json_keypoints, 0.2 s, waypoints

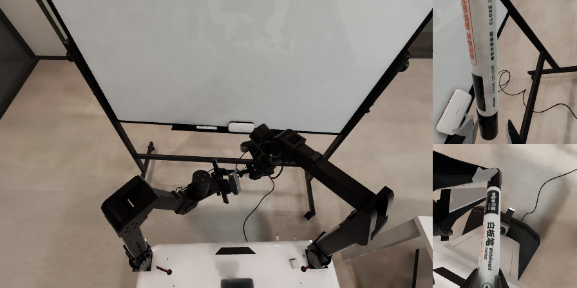R 241 -91 183, 7 27 -96, 39 -89 -23, 14. L 290 -35 104, 54 -79 -29, -71 -24 -66, 26. Camera -127 27 919, 57 1 -82, -1 -100 -2
{"right": {"points": [232.1, -124.3, 297.8, 233.8, -76.0, 186.7, 247.3, -106.6, 178.9]}, "left": {"points": [225.1, 60.1, 139.6, 273.3, -40.2, 89.1, 306.4, -28.9, 119.7]}}

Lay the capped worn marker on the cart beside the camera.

{"right": {"points": [229.0, -126.8, 301.2, 233.7, -84.6, 188.5, 241.5, -102.4, 184.0]}, "left": {"points": [225.7, 65.3, 137.0, 274.5, -34.7, 86.2, 308.3, -22.9, 117.8]}}
